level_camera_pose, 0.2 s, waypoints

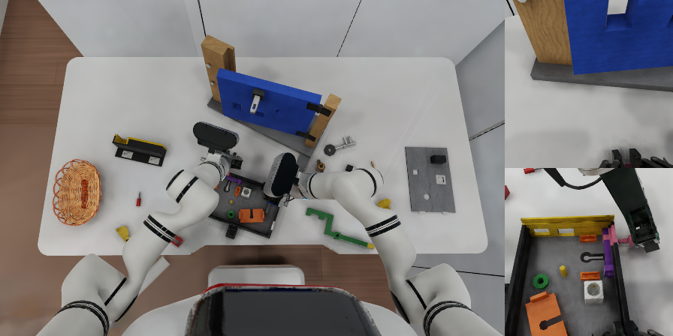R 48 847 169, -47 87 16, 33 1 95, 8. L -54 843 258, 17 86 48, 95 0 -32, 13. Camera 872, 1 97 25, 100 -1 0
R512712292453587516533501595008 L487711315517586548595500468013

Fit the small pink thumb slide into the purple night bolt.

R512712292453587516533501595000 L486711315516586548595500468000
